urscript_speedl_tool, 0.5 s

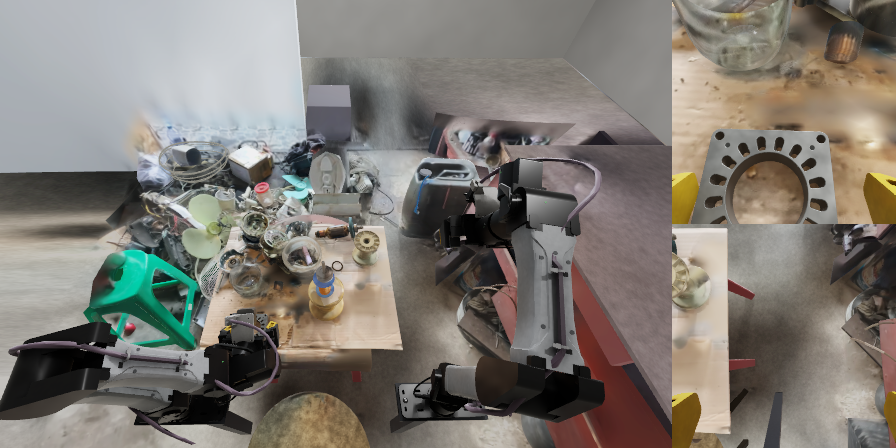R 307 530 395, 0 89 46, 100 -1 1, 93. L -217 797 286, -2 54 84, 100 -5 6, 86. Camera 829, 1 78 63, 100 -1 0

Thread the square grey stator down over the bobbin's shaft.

speedl(in_tool([0.000, 0.000, 0.000, 0.00, 0.00, 0.00]), a=5) # right
rq_move(0) # right
speedl(in_tool([-0.006, -0.001, 0.001, 0.00, -0.02, 0.00]), a=5) # left
rq_move(21) # left
